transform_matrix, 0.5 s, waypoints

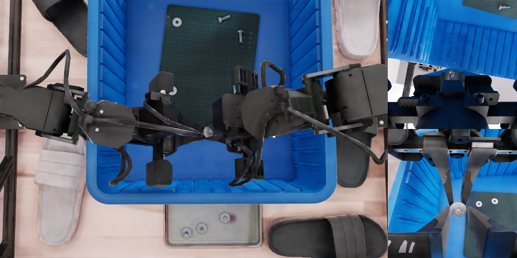R -82 -27 228, -13 70 -70, 99 2 -17, 21. L -85 -3 213, -8 -90 -44, 98 0 -18, 10. Camera -118 -7 861, 6 2 -100, 0 -100 -2
right matrix: 0.110 0.985 -0.133 -0.082 0.710 0.016 0.704 -0.027 0.696 -0.172 -0.697 0.228; gripper: 0.021
left matrix: -0.159 0.984 -0.078 -0.085 0.442 0.000 -0.897 -0.003 -0.883 -0.177 -0.435 0.213; gripper: 0.010

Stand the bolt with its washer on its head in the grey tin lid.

right matrix: 0.110 0.985 -0.132 -0.082 0.713 0.014 0.701 -0.027 0.692 -0.171 -0.701 0.228; gripper: 0.020
left gripper: 0.000
